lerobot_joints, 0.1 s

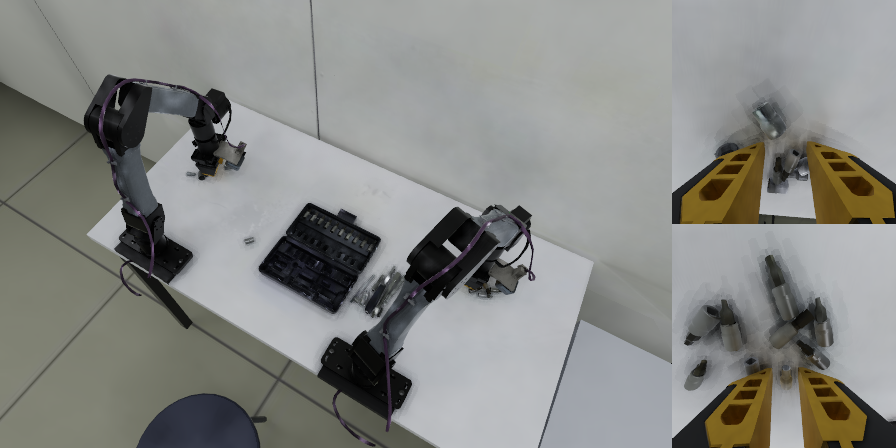R joints -19 117 77 -53 0 70, 339 -422 13, -4 2 -100, -100 -2 4, 21. L joints 7 103 57 -45 0 82, 290 344 14, 0 0 -100, -97 -26 0, 36. Camera -239 -376 1035, 45 27 -85, 51 -86 0
{"right_j1.pos": -18.7, "right_j2.pos": 117.0, "right_j3.pos": 77.3, "right_j4.pos": -52.6, "right_j5.pos": -0.2, "right_j6.pos": 70.1, "right_grip.pos": 22, "left_j1.pos": 7.0, "left_j2.pos": 102.6, "left_j3.pos": 57.4, "left_j4.pos": -45.1, "left_j5.pos": 0.1, "left_j6.pos": 81.9, "left_grip.pos": 39}

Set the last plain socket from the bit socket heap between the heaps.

{"right_j1.pos": -18.6, "right_j2.pos": 118.6, "right_j3.pos": 77.6, "right_j4.pos": -53.8, "right_j5.pos": -0.2, "right_j6.pos": 70.2, "right_grip.pos": 22, "left_j1.pos": 7.2, "left_j2.pos": 103.9, "left_j3.pos": 57.2, "left_j4.pos": -45.5, "left_j5.pos": -0.1, "left_j6.pos": 81.6, "left_grip.pos": 39}
